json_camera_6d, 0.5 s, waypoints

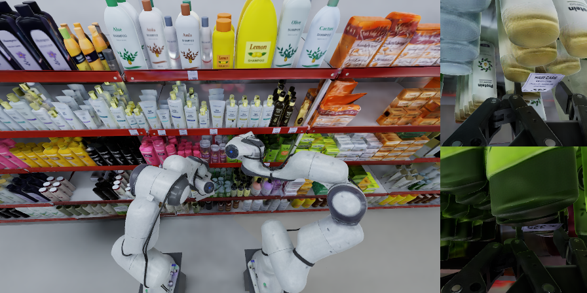R 166 -64 1091, 34 -25 91, -90 -36 24, 40. L -187 254 1282, -36 6 93, -90 26 -36, 44. Camera 1276, 1 -66 -75
{"right": {"position": [0.166, -0.064, 1.091], "rotation": [-0.263, 0.900, 0.347, -0.903, -0.356, 0.239], "gripper": 0.040}, "left": {"position": [-0.187, 0.254, 1.282], "rotation": [0.263, 0.964, 0.035, -0.895, 0.257, -0.364], "gripper": 0.044}}

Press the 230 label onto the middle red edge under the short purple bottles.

{"right": {"position": [0.188, -0.046, 1.039], "rotation": [-0.196, 0.877, 0.440, -0.924, -0.315, 0.217], "gripper": 0.028}, "left": {"position": [-0.187, 0.254, 1.282], "rotation": [0.265, 0.964, 0.034, -0.895, 0.259, -0.364], "gripper": 0.028}}
